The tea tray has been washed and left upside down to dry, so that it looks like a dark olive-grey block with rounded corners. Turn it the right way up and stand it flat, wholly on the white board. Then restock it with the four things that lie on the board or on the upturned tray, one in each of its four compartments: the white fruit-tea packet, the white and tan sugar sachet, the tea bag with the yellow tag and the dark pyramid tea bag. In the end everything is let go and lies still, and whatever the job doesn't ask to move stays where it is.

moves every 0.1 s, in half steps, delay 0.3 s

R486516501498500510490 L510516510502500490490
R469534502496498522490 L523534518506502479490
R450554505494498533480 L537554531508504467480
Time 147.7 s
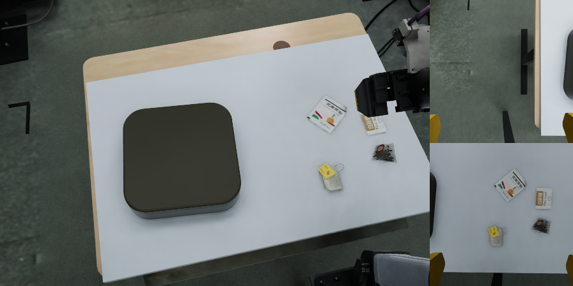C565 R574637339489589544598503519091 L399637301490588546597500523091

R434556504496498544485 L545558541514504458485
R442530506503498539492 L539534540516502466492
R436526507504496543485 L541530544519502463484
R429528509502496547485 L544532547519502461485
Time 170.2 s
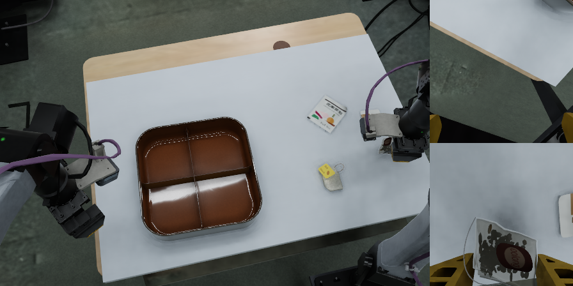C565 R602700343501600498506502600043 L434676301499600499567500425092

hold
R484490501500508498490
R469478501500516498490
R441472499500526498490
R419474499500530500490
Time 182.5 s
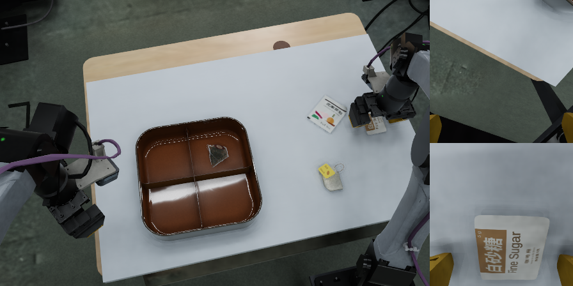C565 R598710364499600499599501515079 L434676301499600499567500425092

R504526501
R504532499
R504528499
R504526499
R505526497498502500483
R504526499498502500483
R503526496498502502470
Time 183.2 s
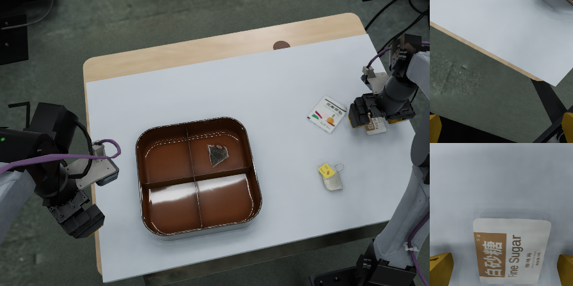C565 R598710365500600499599501515076 L434676301499600499567500425092

R501526494498502502479
R501526494496502501481
R501524492496502501486
R501516492496502501487
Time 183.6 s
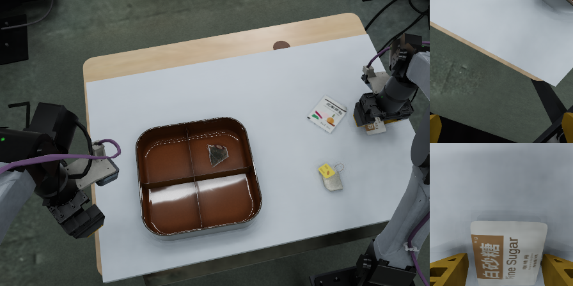C565 R598710365500600500599500515049 L434676301499600499567500425092

R501506492496502501488
R501490492
R501474494
R503446496
R503420496
R502424500
R502438498
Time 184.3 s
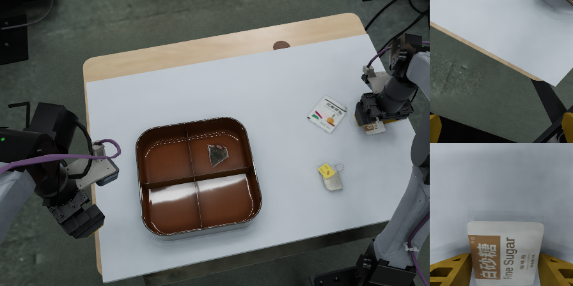C565 R598710365500600499599500515048 L434676301499600499567500425092

R501454492
R501458494
R502458500
R504458503
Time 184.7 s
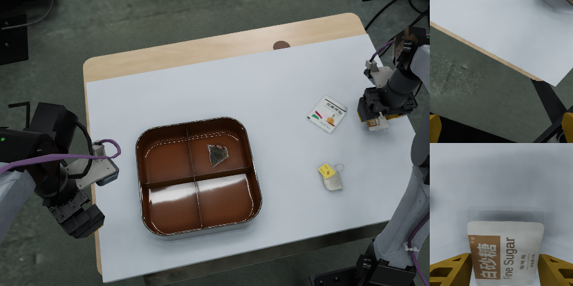C565 R598706365499600497599501515048 L434676301499600499567500425092

R503460505506502499490
R503466505506502499490
R502478502
R500492502
